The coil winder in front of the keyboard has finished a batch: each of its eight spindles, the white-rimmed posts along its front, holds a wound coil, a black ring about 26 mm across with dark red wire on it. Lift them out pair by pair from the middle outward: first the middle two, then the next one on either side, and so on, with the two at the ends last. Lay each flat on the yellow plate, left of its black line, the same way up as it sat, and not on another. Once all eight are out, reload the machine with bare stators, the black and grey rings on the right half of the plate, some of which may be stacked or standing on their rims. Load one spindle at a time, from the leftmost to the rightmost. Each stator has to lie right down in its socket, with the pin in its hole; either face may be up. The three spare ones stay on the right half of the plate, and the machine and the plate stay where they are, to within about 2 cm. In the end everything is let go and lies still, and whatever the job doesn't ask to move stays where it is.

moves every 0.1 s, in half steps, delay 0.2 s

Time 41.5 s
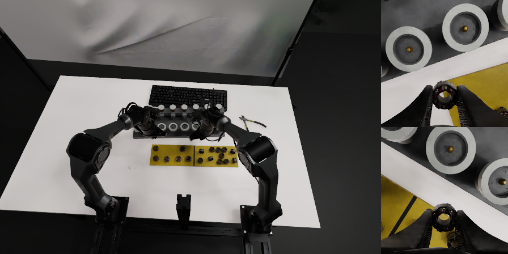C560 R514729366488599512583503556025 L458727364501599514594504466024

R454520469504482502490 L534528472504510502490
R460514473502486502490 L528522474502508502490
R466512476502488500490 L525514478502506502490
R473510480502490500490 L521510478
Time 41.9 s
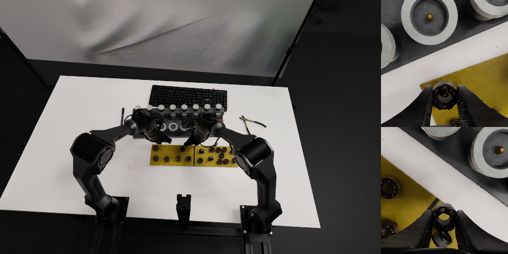C560 R507733361486598513578503563025 L464732360502599516592504461024

R477508482500492500490 L519508481502504502490
R479504485 L515506483
R483504487 L511504485500504502490
R483502487502496500490 L509504485
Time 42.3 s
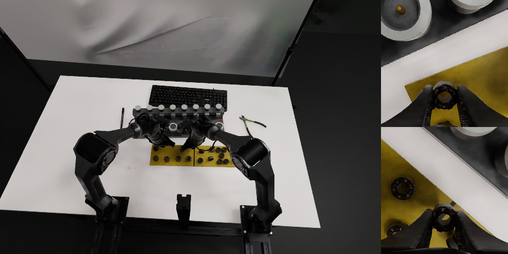C560 R504735358486598512575503566025 L467734358502599517591505460024

R483500489 L509504485
R483502487502496500490 L511504483500504502490
R489500491 L507502487
R496498494 L503500490
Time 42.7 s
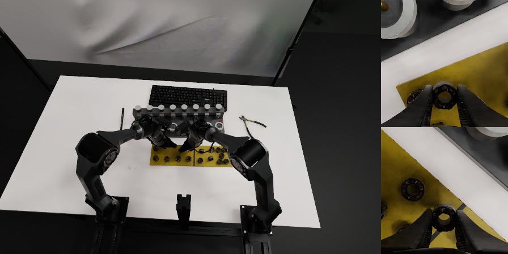C560 R501736357485598512574503567025 L469735356503599517591505459024

R500498498 L499498492
R500496498 L498498494
R500496498 L498498494
R500496498 L498498494
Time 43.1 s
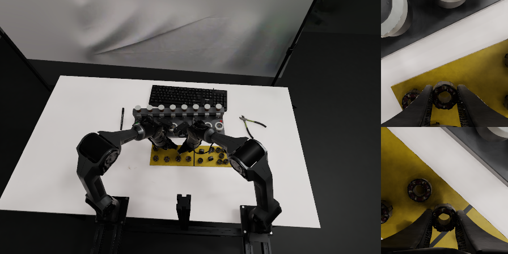C560 R500736356485598512574503568025 L469735356502599517591505458024

L500498494
L500496496
L500496498
L500496500
L500496500
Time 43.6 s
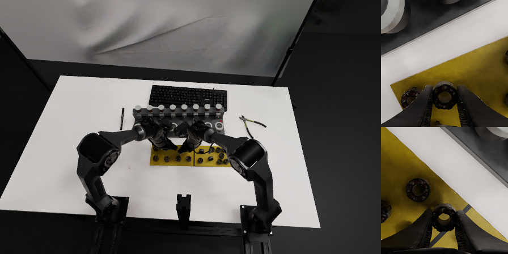C560 R501736356485598513573502568025 L469736355502599517590506457024

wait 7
R500510498
R500520500498500498490
R500534500496500498490
R498544502
